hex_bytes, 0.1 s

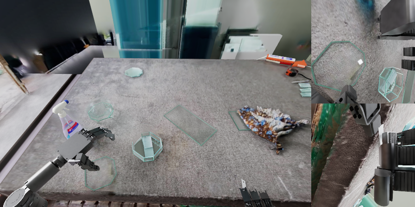R 381 723 172, 18 73 66, -19 68 -71, 0, tips -60 -78 126, -61 -97 122, -32 -85 73, -6 -90 64. L -261 628 334, 35 94 -6, 15 1 99, 123, tips -62 50 146, -92 187 127, -70 213 122, -11 105 32. Base. Camera 730, -1 69 73, 100 1 0

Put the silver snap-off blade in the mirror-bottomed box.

8037C37CE800800800FFF7FE7F57F48008008008057F582B8008008008008008008008008000A6800800800800800800800800800800800800800800800
